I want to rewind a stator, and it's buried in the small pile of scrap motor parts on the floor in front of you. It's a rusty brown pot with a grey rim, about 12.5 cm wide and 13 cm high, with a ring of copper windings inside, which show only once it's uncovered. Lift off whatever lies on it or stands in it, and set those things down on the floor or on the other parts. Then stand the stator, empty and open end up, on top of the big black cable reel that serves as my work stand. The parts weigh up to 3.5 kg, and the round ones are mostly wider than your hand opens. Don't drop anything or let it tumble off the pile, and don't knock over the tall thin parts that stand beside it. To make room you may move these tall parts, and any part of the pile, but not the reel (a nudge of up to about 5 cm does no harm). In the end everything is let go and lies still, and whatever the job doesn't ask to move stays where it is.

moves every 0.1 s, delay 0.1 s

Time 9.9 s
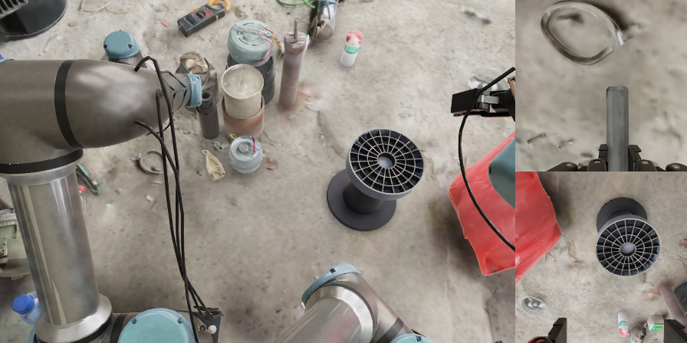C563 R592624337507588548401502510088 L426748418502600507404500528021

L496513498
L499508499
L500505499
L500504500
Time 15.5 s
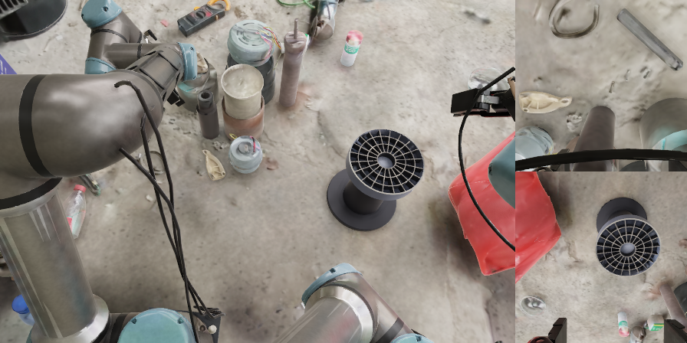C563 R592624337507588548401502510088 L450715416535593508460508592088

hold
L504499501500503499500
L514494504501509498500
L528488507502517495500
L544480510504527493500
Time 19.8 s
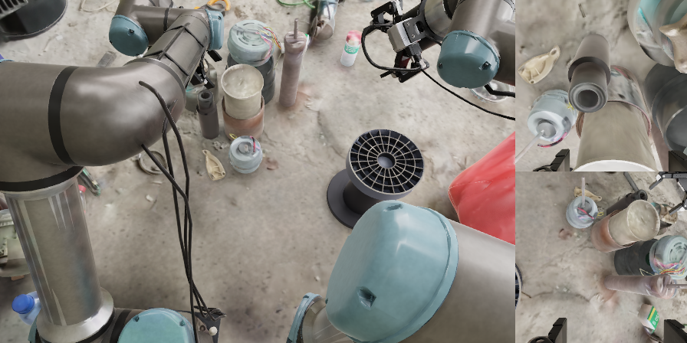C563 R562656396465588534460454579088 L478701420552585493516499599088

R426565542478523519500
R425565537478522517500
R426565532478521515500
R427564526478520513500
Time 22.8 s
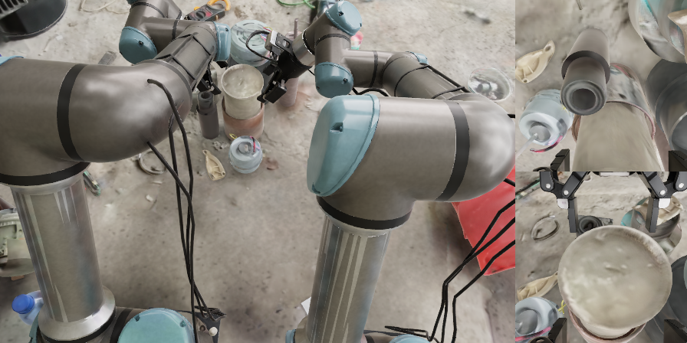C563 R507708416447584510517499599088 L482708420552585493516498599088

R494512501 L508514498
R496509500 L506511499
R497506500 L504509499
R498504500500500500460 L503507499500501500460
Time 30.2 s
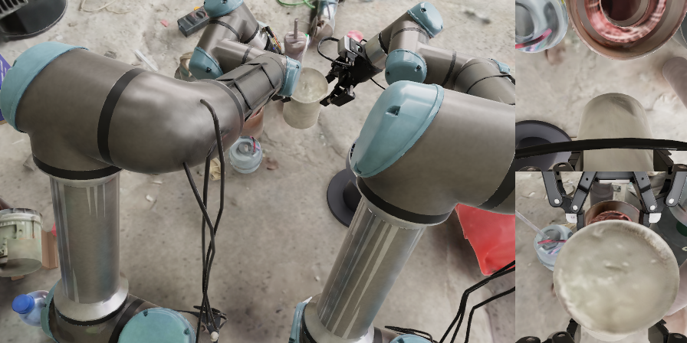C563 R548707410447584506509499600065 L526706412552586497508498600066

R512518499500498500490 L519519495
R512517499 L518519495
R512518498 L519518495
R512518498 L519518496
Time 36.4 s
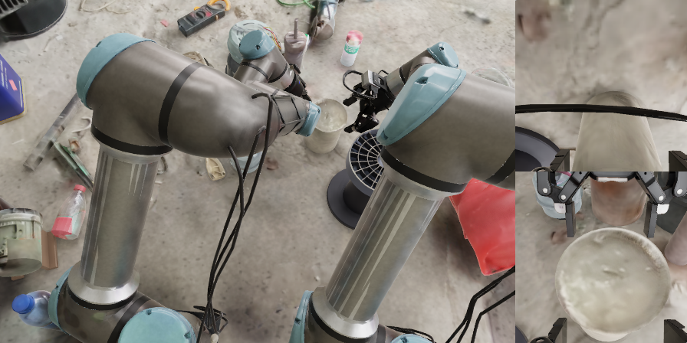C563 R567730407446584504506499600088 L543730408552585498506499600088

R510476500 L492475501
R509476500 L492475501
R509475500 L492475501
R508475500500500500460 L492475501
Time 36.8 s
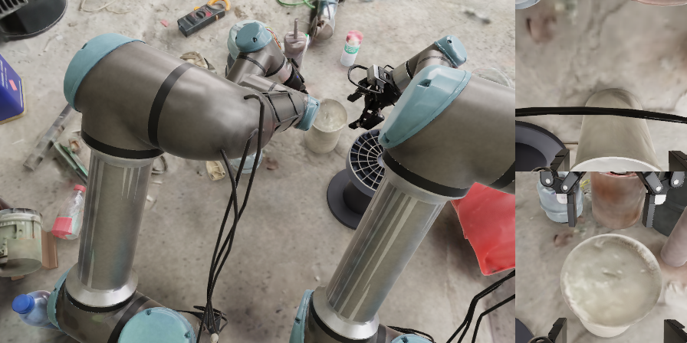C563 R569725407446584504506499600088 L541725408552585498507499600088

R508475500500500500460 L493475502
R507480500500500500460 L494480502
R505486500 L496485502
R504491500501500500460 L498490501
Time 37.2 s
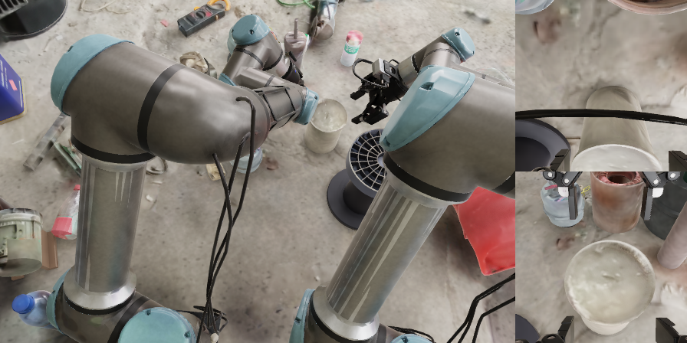C563 R571720407446584504506499600069 L539720408552586498507499600088

R503494500501500500472 L499493501
R502496500501500500486 L499495501
R501497500500500500487 L500496501
R500498500500500500495 L500498501
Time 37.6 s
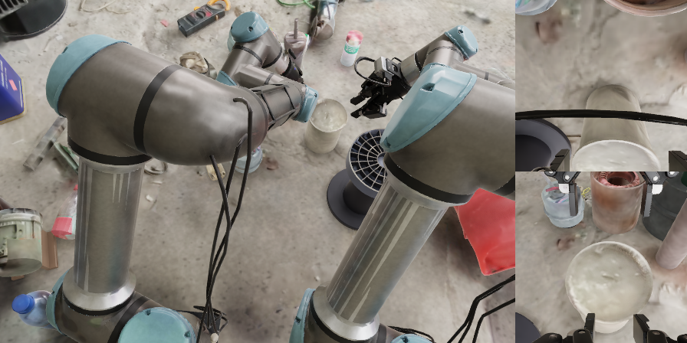C563 R571719407446584505506499600037 L539718408552585498506499600088

hold
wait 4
L498501500500498500500
L491500502498495502500
L480499505496489504500
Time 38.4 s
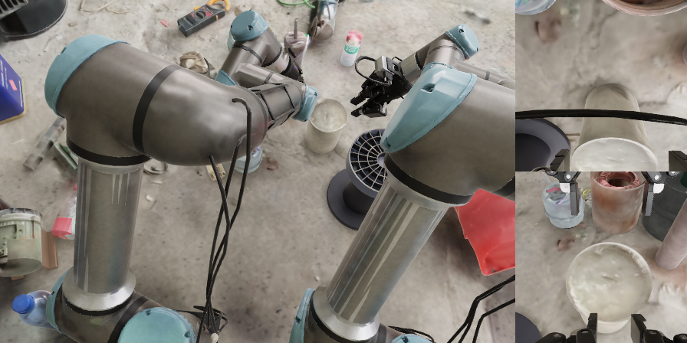C563 R571718407446584505506499600034 L539717408552585498506499600088

L466497507494481507500
L453495510492473509500
L440493511490466511500
L429490512489459513500
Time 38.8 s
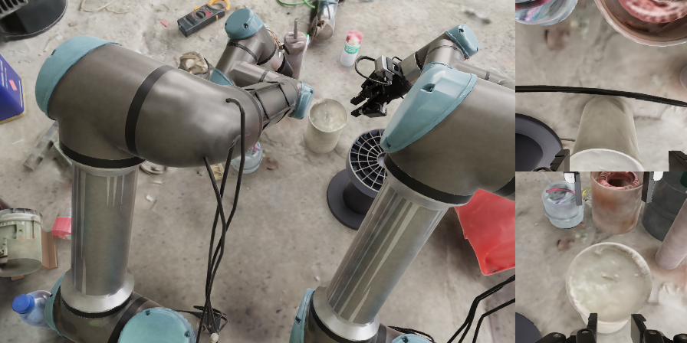C563 R571718407446584505506499600034 L532717410548588501492503600088

L419488511488454514500
L412486510488449514500
L406484507489446514500
L403483504490445514500
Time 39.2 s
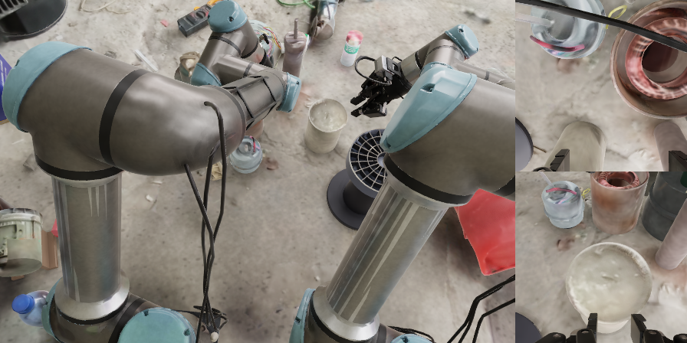C563 R571718407446584505506499600034 L514714414536593508456509589088

L403482501491445513500
L405481498493446512500
L411481495495449511500
L418482493496453510500
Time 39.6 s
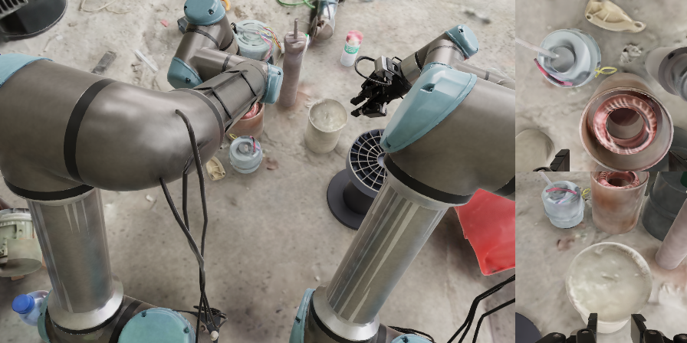C563 R571718407446584505506499600034 L491710415520597514420508560088

L429484492498459509500
L441486492499467507500
L457490494499476506500
L472493495500485504500
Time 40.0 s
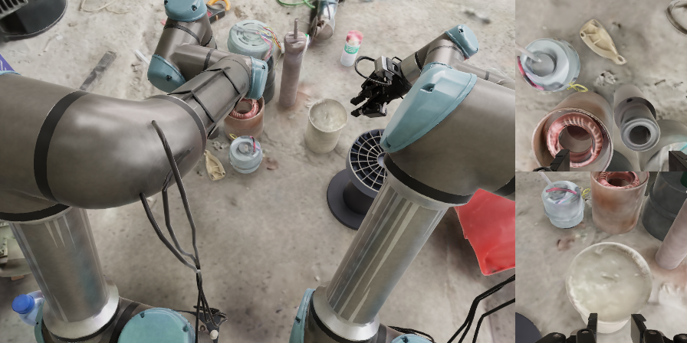C563 R571718407446584505506499600034 L474706413508598517404502529088

L484496497500491502500
L491498498500495501500
L495500498
L497500499
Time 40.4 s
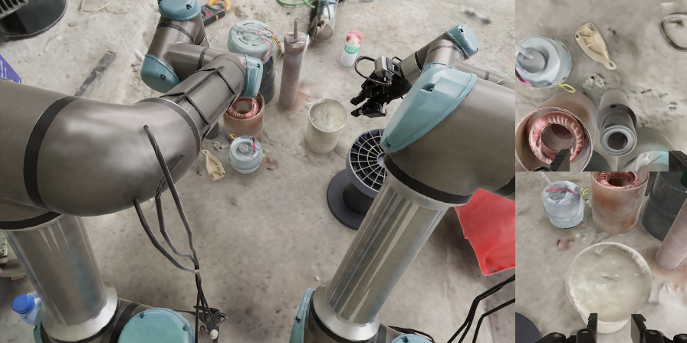C563 R571718407446584505506499600034 L469704413504598517402500519088

L498501499
hold
hold
hold
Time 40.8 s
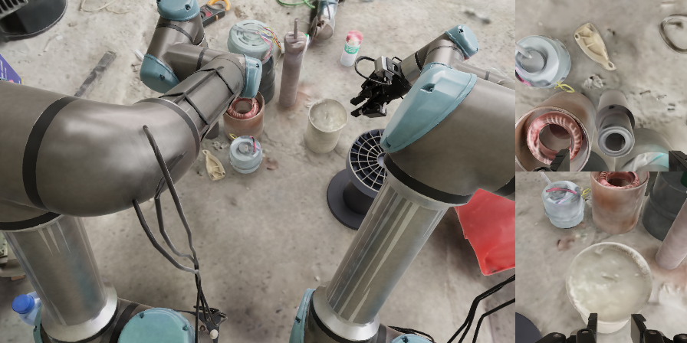C563 R571718407446584505506499600034 L468704413503598517402500518088

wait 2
L501504500500501500478
L500509500500501500478
L500514500500501500478
L500519501
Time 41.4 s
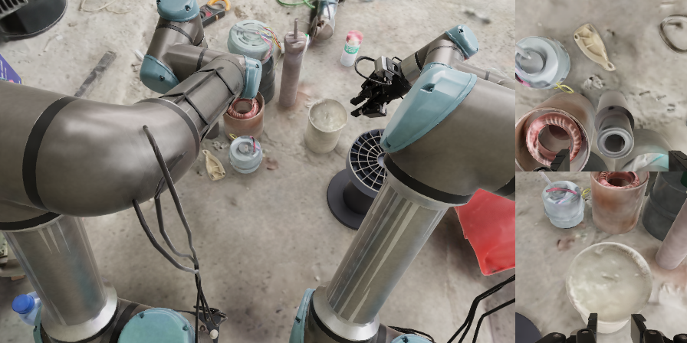C563 R571718407446584505506499600034 L468705413503598517402500518082

L500522501499500500490
L500523502
L501524502
L501523502
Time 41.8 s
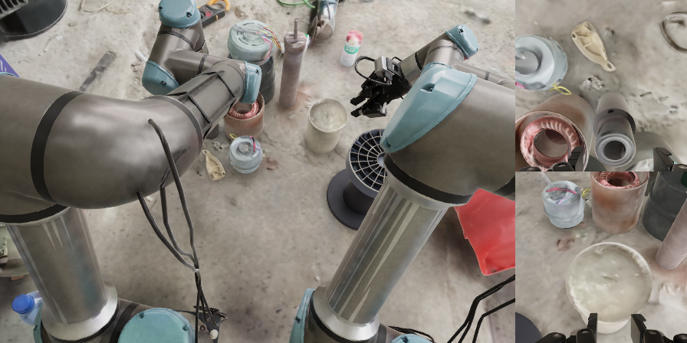C563 R571718407446584505506499600034 L468709413503598517402500518066

L501519502
L501518502
L501517502
L501516502
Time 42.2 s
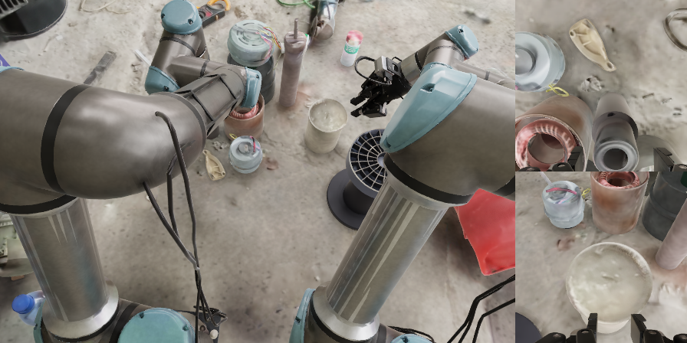C563 R571718407446584505506499600034 L468714413503599517402500518067

L501516502
L501515502
L501514502
L501512501
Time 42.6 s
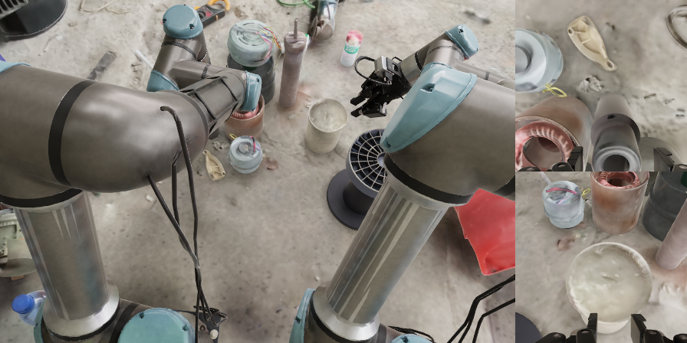C563 R571718407446584505506499600034 L468717414503599517402500518067

L501511501
L501510501
L501509501
L500507501500500500460
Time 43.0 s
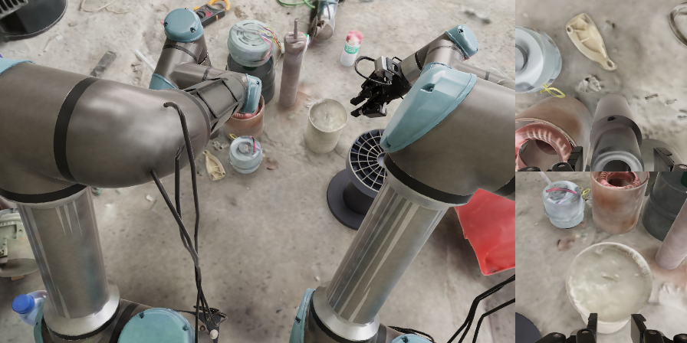C563 R571718407446584505506499600034 L468719414503599517402500518067

L500505501500500500460
L500504501500500500460
L500503500
L500503500500500500460
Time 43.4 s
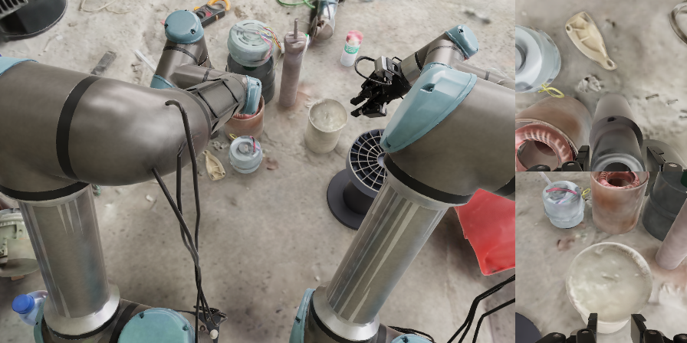C563 R571718407446584505506499600034 L468720414503599517402500518051

L500502500500500500460
L500501500500500500460
L500500499500500500460
L500497499
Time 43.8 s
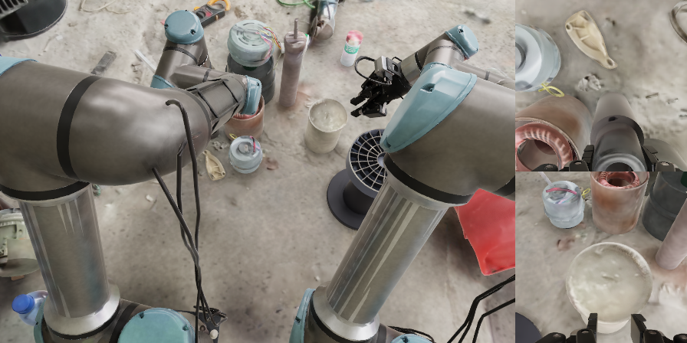C563 R571718407446584505506499600034 L468720414503598517402500518046

L500495499
L500491499
L500488499
L500488500
L501490502
L501492502
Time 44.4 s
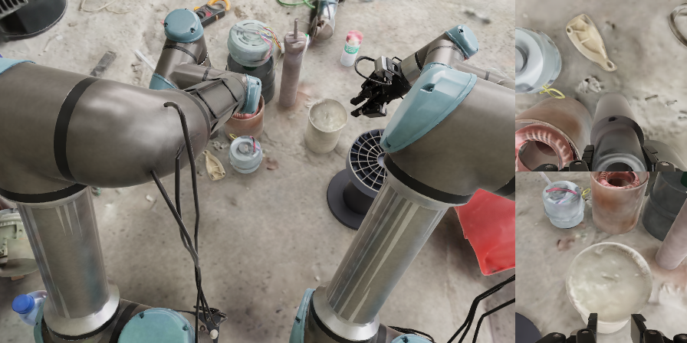C563 R571718407446584505506499600034 L468719414503599516402500518046

L501494502
L501495502
L501495502
L501496502
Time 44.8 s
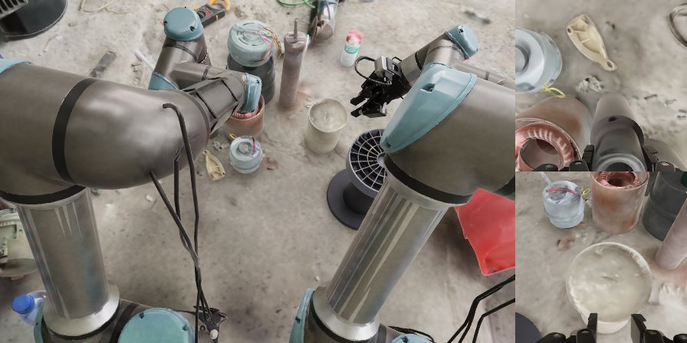C563 R571718407446584505506499600034 L468718414503599517402500518046

L501497501
hold
hold
hold
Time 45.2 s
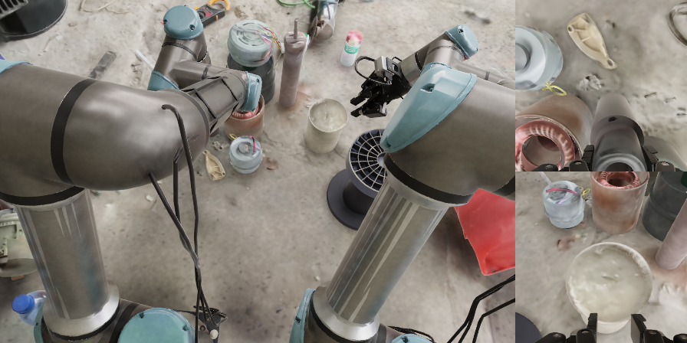C563 R571718407446584505506499600034 L468717414503598517402500518046

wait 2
L497501498
L494501496
L490501493
L486501490
L483500488
L481500486
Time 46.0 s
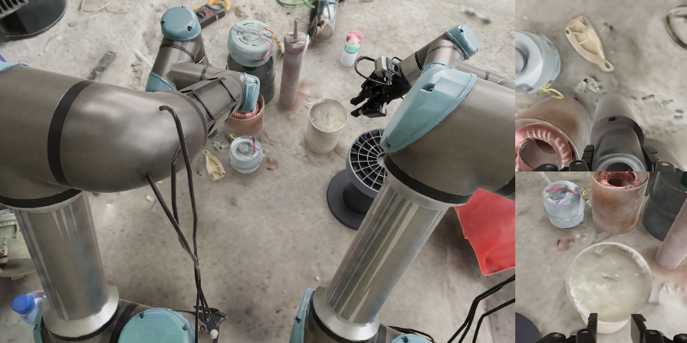C563 R571718407446584505506499600034 L467717413503598517402500518046

L481500486
L480500485
L480500485
L480500485
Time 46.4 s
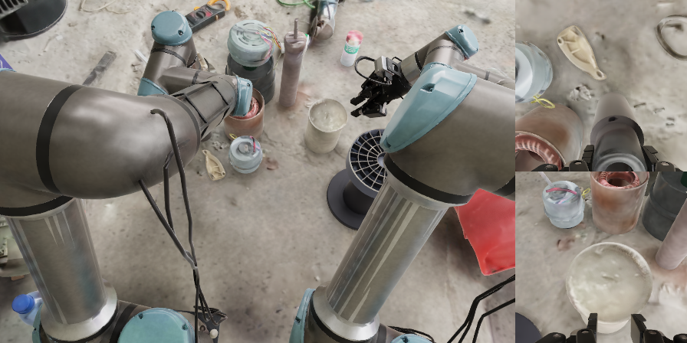C563 R571718407446584505506499600034 L462717410503598517402500518046

L480500485
L480500485
L480500485
L480500485
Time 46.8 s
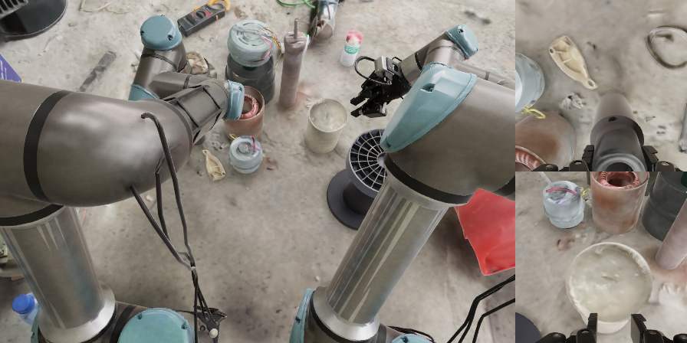C563 R571718407446584505506499600034 L457717406503598517402500518046

L481502486
L481503486
L484505488
L486507490
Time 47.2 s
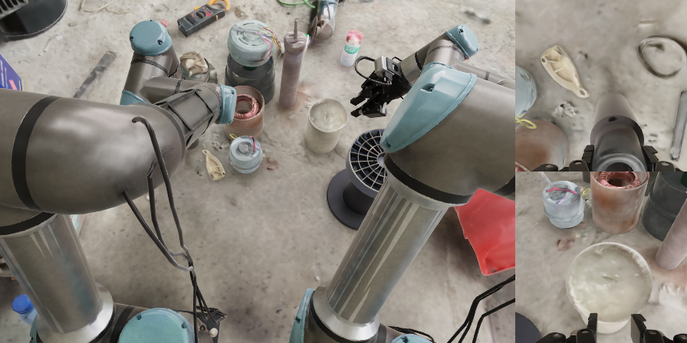C563 R571718407446584505506499600034 L453717403503598517402500518046

L490507492
L493508494
L495507496
L497507497
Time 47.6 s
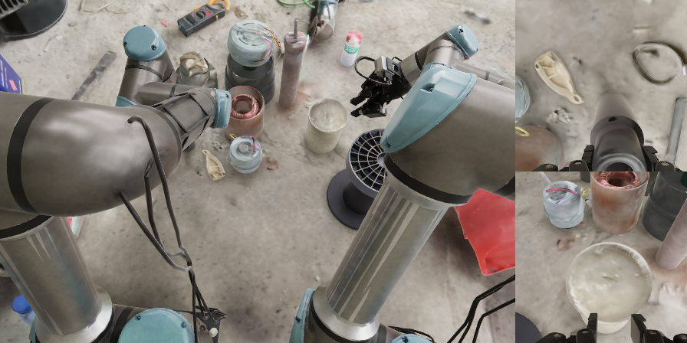C563 R571718407446584505506499600034 L450719401503598517402500518046

L498506498499500500518
L499505499499500500518
L499503499499500500518
L499502499499500500518
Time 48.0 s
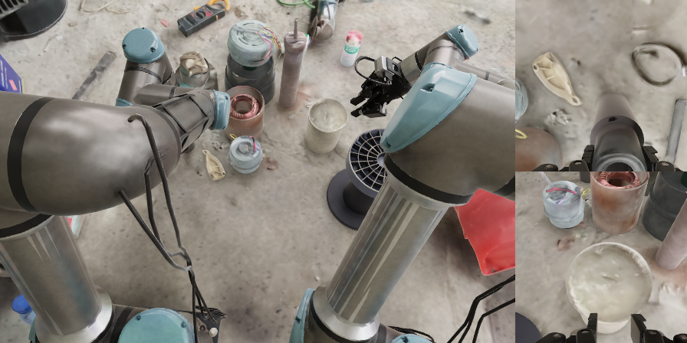C563 R571718407446584505506499600034 L450720401503598517402500518046

L499498499500500500518
L500496499
L500491499
L500486500
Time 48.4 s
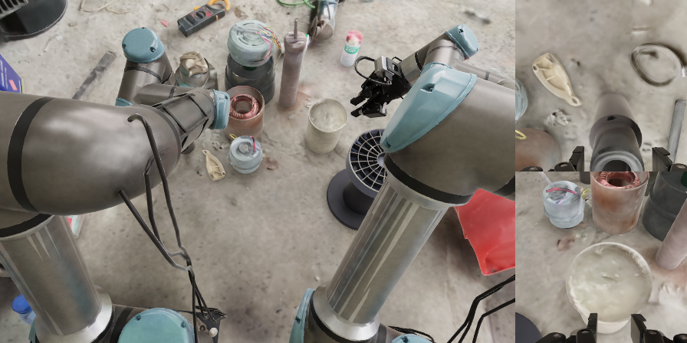C563 R571718407446584505506499600034 L450720401503599517402500518064

L500482500
L500480500
L500479500
L500479500
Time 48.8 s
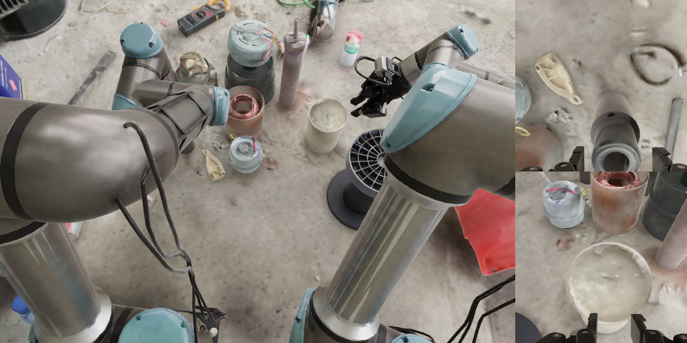C563 R571718407446584505506499600034 L450716401503598517402500518064

L500479500
L500479500
L500484500
L500489500
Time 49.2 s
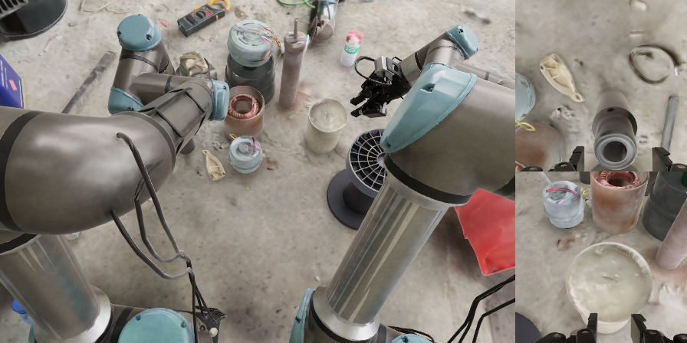C563 R571718407446584505506499600034 L450711401503598517402500518064

L500493500
L500496500
L500498500
hold
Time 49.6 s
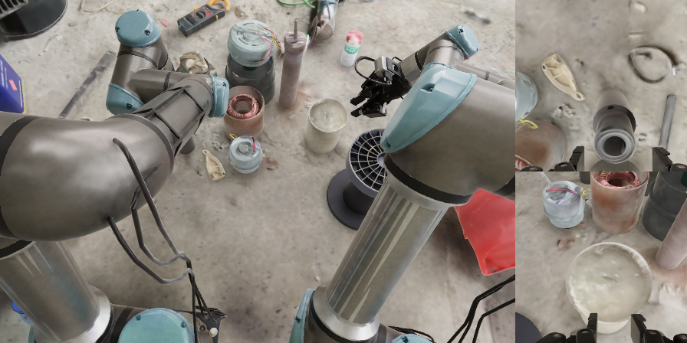C563 R571718407446584505506499600034 L450709401503598517402500518064

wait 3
L515500511499500496500
L549497535498499489500
L583494556497498482500
L593493559496498480500
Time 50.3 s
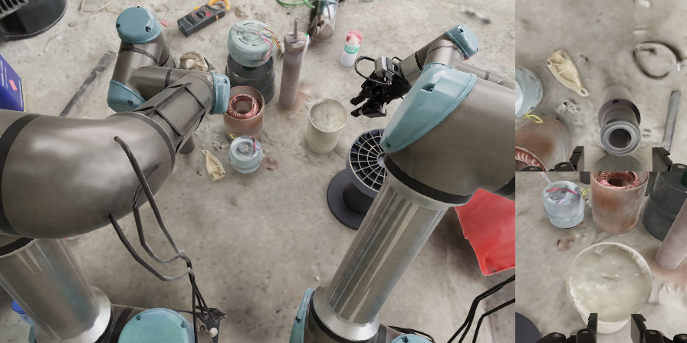C563 R571718407446584505506499600034 L453708404506598517402503518064

L576495547496499484500
L552497530497499489500
L529499516498500494500
L515500507499500497500
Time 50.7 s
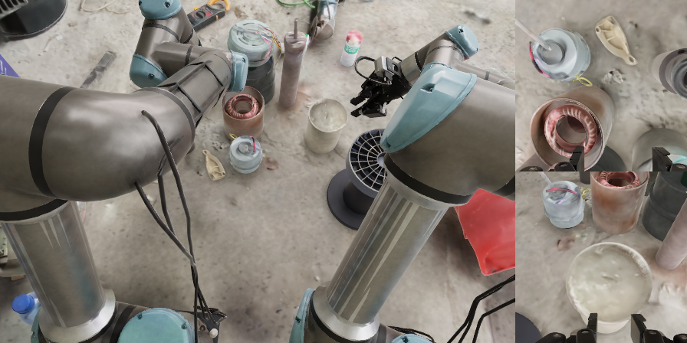C563 R571718407446584505506499600034 L472706415520597515403517517064

L507501503
L503502501
L502502500
hold
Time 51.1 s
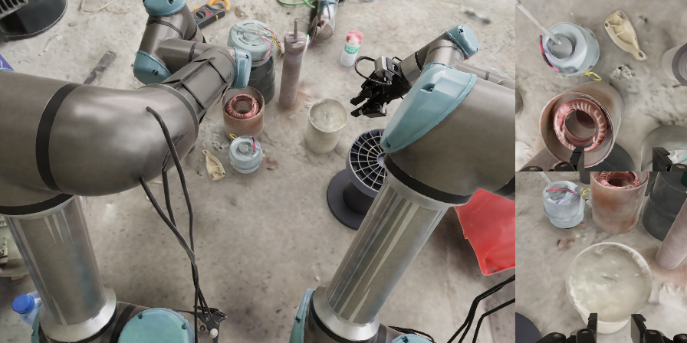C563 R571718407446584505506499600034 L475706417522597514403519517064

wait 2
R497500501501497499500
R487501504504490496500
R471501507509479493500
R452501511514466489500
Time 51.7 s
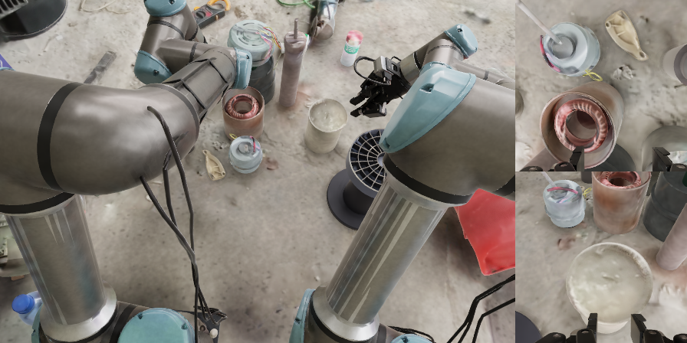C563 R570718407447585504503497600034 L475707417522597514403519517064

R433501514519454486500
R417500516523443484500
R404499517525436482500
R395496515527431481500
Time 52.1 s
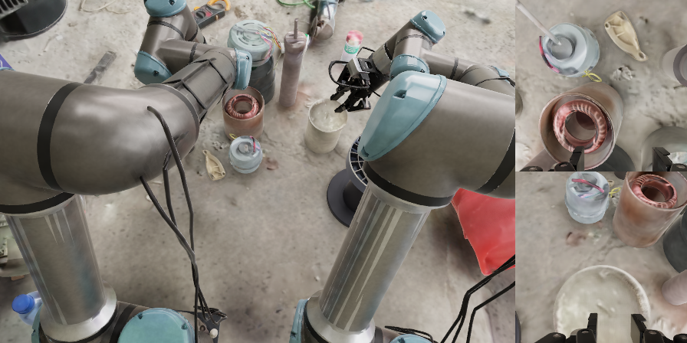C563 R556718410456590500469485594034 L475707417522597514403519516064

R391494513526430481500
R393492510525432482500
R401491506522437484500
R415491503518447487500
